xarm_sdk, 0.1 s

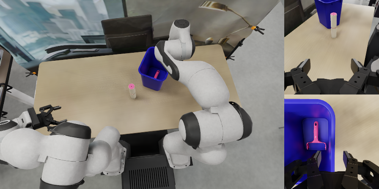R 486 -216 304, -1 0 -100, -47 -88 1, 45. L 217 449 304, 37 -73 -57, -90 -43 -3, 80. Camera -37 3 1193, 35 -2 -94, -10 -100 -2
right.set_servo_cartesian([486.0, -215.8, 304.2, 179.6, 0.2, -27.9])
right.set_gripper_position(450)
left.set_servo_cartesian([217.0, 448.9, 304.4, -176.7, -55.2, -67.0])
left.set_gripper_position(798)

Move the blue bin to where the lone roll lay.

right.set_servo_cartesian([486.7, -215.9, 303.3, 179.7, 0.2, -28.1])
left.set_servo_cartesian([210.5, 450.9, 304.1, -180.4, -55.3, -65.4])
left.set_gripper_position(797)
